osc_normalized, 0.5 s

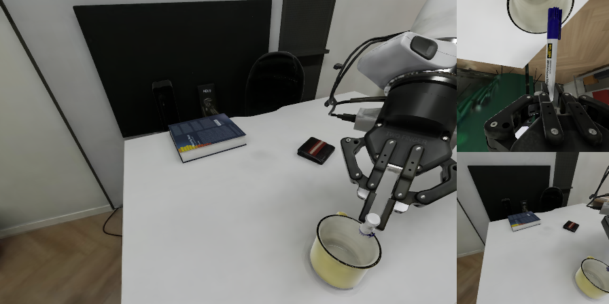R 323 331 200, -39 66 -64, -89 -46 5, 15. Camera 239 541 410, 77 -27 -58, -36 -93 -4

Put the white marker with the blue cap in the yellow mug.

[-0.016, 0.029, -0.003, -0.002, -0.002, 0.005, 1.00]
